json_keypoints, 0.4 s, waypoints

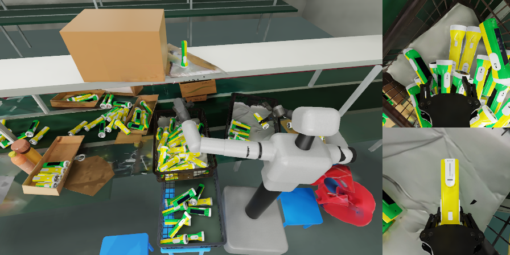R 558 -47 43, 41 13 -90, 40 -92 5, 37. L 420 632 138, 31 -1 -95, -55 -82 -17, 69. Camera -573 515 1195, 67 3 -74, 5 -100 1
{"right": {"points": [508.4, -62.0, 151.0, 546.8, -20.8, 41.3, 569.4, -73.1, 44.4]}, "left": {"points": [383.1, 633.0, 252.3, 395.6, 595.6, 130.5, 444.7, 668.2, 145.7]}}

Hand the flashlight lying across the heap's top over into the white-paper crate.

{"right": {"points": [507.8, -63.7, 140.6, 553.2, -39.0, 31.9, 561.2, -57.5, 32.9]}, "left": {"points": [388.0, 640.6, 252.0, 396.5, 605.0, 129.2, 446.7, 678.0, 144.5]}}
